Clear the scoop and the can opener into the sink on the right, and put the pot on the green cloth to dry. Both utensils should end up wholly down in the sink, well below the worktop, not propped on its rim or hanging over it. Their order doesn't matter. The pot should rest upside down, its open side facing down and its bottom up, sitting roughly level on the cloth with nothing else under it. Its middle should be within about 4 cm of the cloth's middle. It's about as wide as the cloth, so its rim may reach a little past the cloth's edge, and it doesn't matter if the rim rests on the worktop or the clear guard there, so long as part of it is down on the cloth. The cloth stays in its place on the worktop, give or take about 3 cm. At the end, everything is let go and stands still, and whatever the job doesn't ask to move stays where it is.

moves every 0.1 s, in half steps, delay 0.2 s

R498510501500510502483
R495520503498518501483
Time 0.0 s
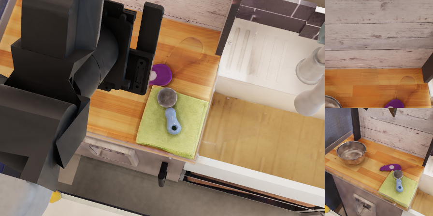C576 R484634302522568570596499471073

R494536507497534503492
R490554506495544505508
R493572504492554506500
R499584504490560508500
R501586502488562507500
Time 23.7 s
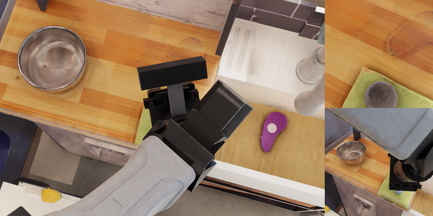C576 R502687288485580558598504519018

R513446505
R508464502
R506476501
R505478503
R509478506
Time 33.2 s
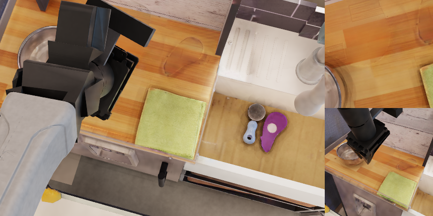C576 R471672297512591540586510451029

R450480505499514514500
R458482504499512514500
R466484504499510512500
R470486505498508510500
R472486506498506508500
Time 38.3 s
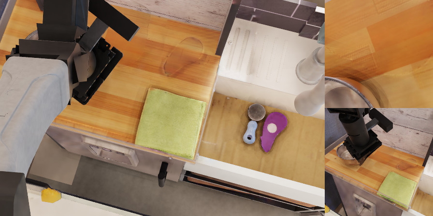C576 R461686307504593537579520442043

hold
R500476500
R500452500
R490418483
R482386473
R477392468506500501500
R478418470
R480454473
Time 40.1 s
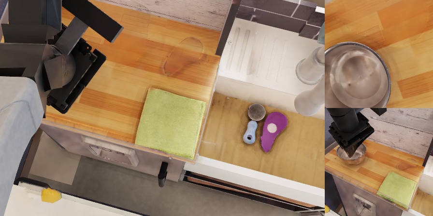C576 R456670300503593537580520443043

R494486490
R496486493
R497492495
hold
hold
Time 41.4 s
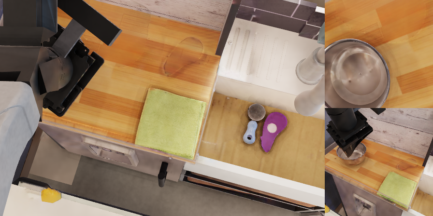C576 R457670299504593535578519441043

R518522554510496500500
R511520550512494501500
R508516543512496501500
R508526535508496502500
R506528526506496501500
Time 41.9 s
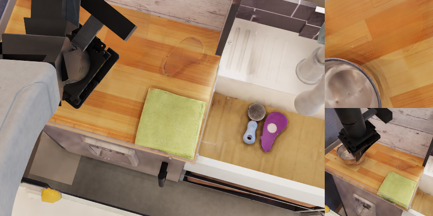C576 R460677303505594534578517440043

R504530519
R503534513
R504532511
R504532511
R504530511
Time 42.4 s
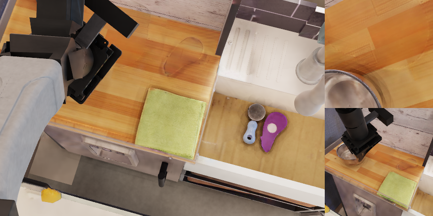C576 R461680306505593536578519441043

R502530509
R502530511
R502526509
R502520509
R502516509
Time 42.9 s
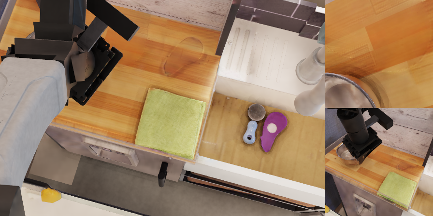C576 R461684307505593537578519441043

R502514509
R503514507
R503514507
R503512505
R501506502
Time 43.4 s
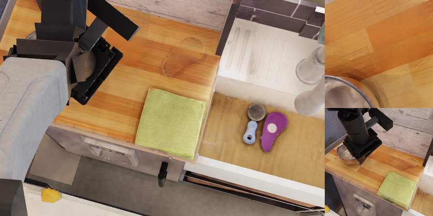C576 R461685307505593537579519441043

hold
hold
hold
hold
hold
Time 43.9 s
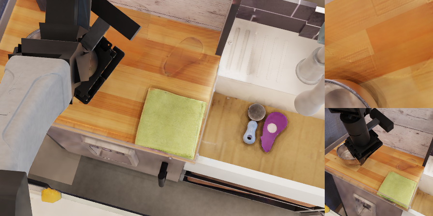C576 R461686308504593537579520442043

R500500498500500500460
R500500498500500500460
R500500500500500500472
R500498500500500500493
R502498500500502500495
R502498500500502500495
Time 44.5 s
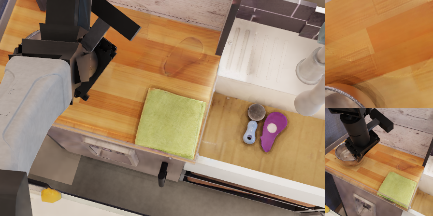C576 R461686308503593537579520442005

R502500500500502500495
R504486499
R507472497
R514450495
R516428493
R516412500
R513408507509498498495
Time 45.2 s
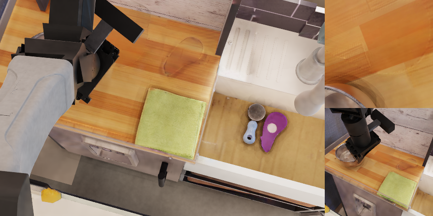C576 R462686306504594534578519441005

R506430508509496498495
R501456504504496499495
R498472501
R497476503
R498474510506498501495
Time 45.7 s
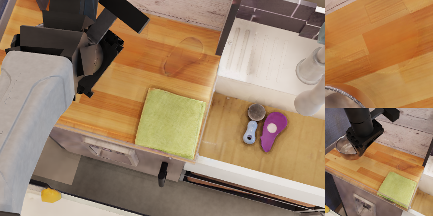C576 R464676305505593535579518441005

R499474512508498500495
R499474514508498500495
R500480510506500499495
R498486508
R498494501
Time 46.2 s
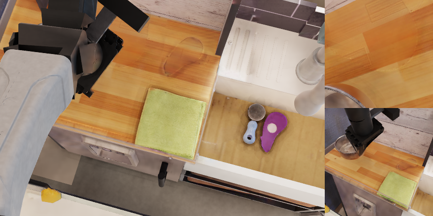C576 R465675306504593536579519442005

hold
hold
hold
hold
hold
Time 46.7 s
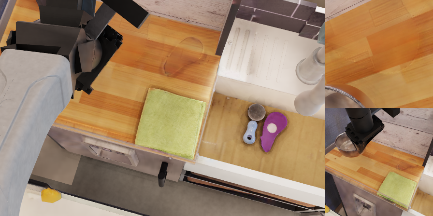C576 R465673306505593537579519442005

R505496497503494495495
R509492496505488487495
R518488492508478473495
R526488488511472463495
R530492485509468455495
R536494488508468450495
R539496491508470448495
R543496494508470447495
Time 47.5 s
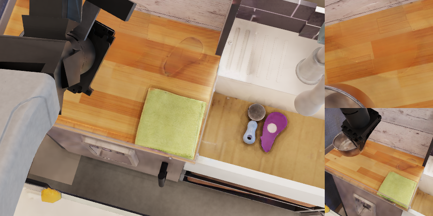C576 R467668305512589544589511455005

R545494492507472444495
R544492496507472444495
R546490498506474442495
R546490498504476441495
R548490497502478439495
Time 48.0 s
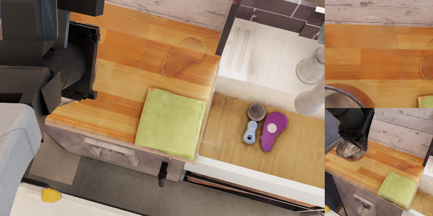C576 R472666303526581553596486474005

R548488497502478439495
R550486497500480438495
R550484497500482438495
R549484499501486436495
R550484497499488436495
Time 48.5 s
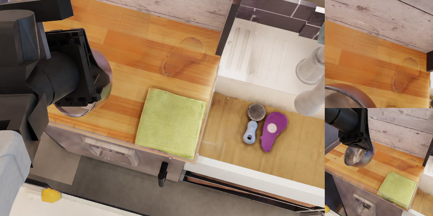C576 R478663301542568560588453491005

R550482497497490436495
R550478497495492435495
R550476497495494435495
R548476497493496435495
R548478495490500436495
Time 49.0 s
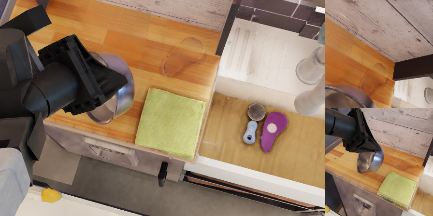C576 R484662300555555563570429501005

R548482495488502436495
R547486493484506437495
R547488491482508436495
R550484489480512438495
R548482487479516440495
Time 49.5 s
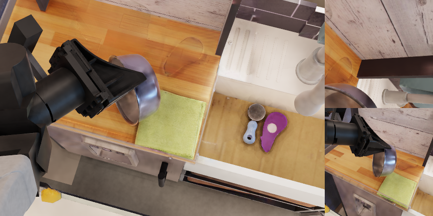C576 R492659300568537563541409509005

R551480485479520442495
R552480481476522443495
R552482479474524447495
R551482475473528448495
R546498478479524460495
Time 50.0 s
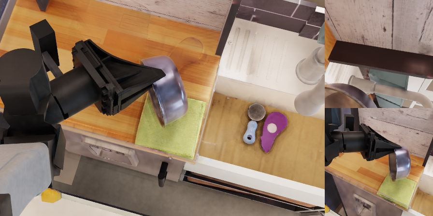C576 R500658301582519554507403523005

R540510481486518472495
R528508484494514482495
R519512488499510487495
R513516489500506492495
R511520490499506496495
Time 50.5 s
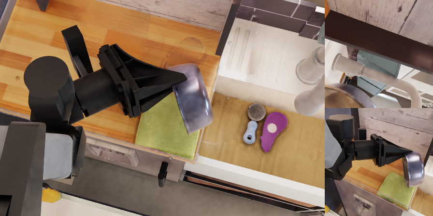C576 R507659300588509546493406532005

R511520490499506496495
R508522492
R506526491
R506522491
R506520493
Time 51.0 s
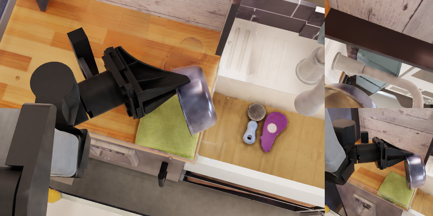C576 R508662300589508546492406532005

R506522493
R506522493
R506522491496504499495
R505522489494504501495
R505522489494504501495
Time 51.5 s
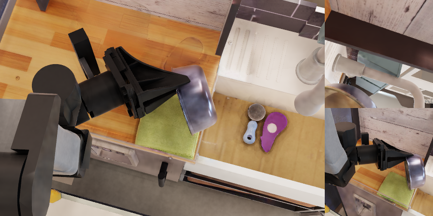C576 R508663300589506546491405530005

R505522489492504500495
R505522489492504500495
R505522489492504500495
R505520489492504500495
R505520489491504502495
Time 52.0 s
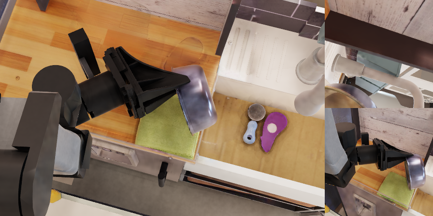C576 R508663300589505546490405529005

R504520491489504502495
R504520491489504502495
R504520491489504502495
R504520491489502502495
R504520491489502502495
R504520491489502502495
R504520491489502502495
R504520491489502502495
R504520491489502502495
R498520489491502504514
R493522488493502504509
R485524486494504507509
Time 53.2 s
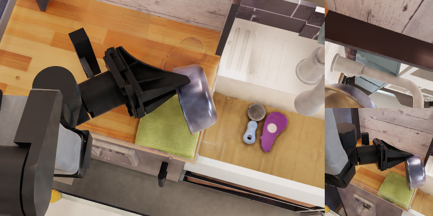C576 R508663300589504546490405528005

R476512490503502507495
R470512489504502509500
R465516490504500509500
R463518493502496509500
R465518494502496509500
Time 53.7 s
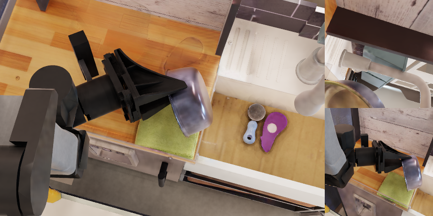C576 R506665298591506541495404527016

R473518494498496508500
R477518494498494508500
R476518496498494508500
R478518497498494508500
R480518497498494508500
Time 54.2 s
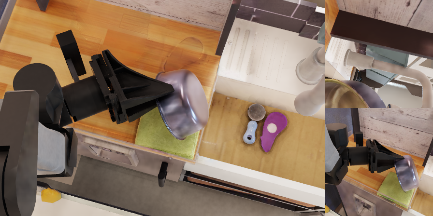C576 R502666297591507541497403523015

R480518497498492508500
R484516500496492507500
R487514501497492505500
R489514502495492505500
R489512504495490503500
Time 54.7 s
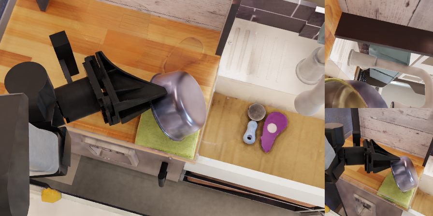C576 R499667296591508540500402521016

R491512504493490503500
R491512504493490503500
R491512504493490503500
R491512504493490503500
R491512504493490503500
R491512504493490503500
R491512504493490503500
R491512504493490503500
R491512504493490503500
R489518502494494509540
R488522499492496515540
R487518501495500521538
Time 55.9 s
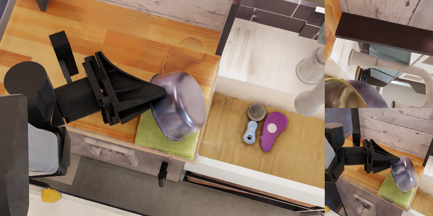C576 R499667296591509540500402521022

R486502505504504526516
R487496511509508531500
R489500510508510535500
R493510503505512538500
R497516493505516540500
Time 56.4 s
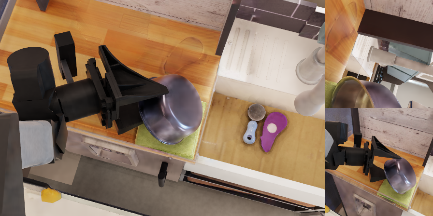C576 R499671295591523534515404525065

R498522489506518543500
R496526491508518543500
R493524494511518542500
R492524498511516540500
R491522502512514536500
